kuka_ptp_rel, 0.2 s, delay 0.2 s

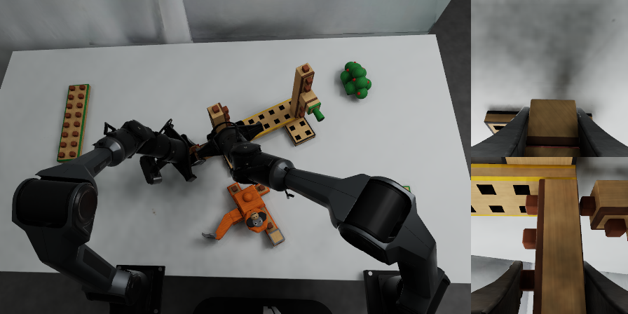R joints 55 120 -82 -58 25 -105, 367 93 112, 65 30 -70, -42 91 0, 43. L joints -5 105 -51 -48 37 -80, 331 171 48, 22 -46 -86, 90 44 -1, 31. Camera -2 -2 869, 37 8 -93, 2 -100 -8

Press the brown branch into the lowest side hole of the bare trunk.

R: GRIP(0.0)
L: PTP_REL {A1 -0.14, A2 0.39, A3 -0.59, A4 0.17, A5 0.05, A6 -0.36}
L: GRIP(0.0)
